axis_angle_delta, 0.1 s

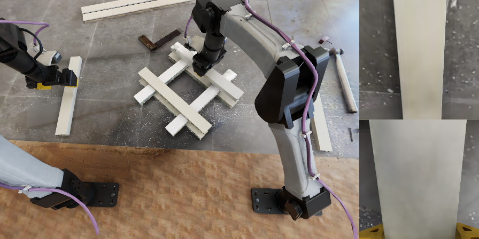R 452 -69 61, 6 6 -100, 72 -69 0, 40. L 369 471 61, 12 0 -99, 10 -99 1, 89. Camera 61 7 573, 34 3 -94, 3 -100 -2

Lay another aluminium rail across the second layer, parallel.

right position: 0.4 0.9 -0.2; rotation: 0.90 -0.44 0.00 3.5; gripper: 0.0
left position: -0.2 -0.2 -3.2; rotation: 0.07 0.37 -0.93 0.5
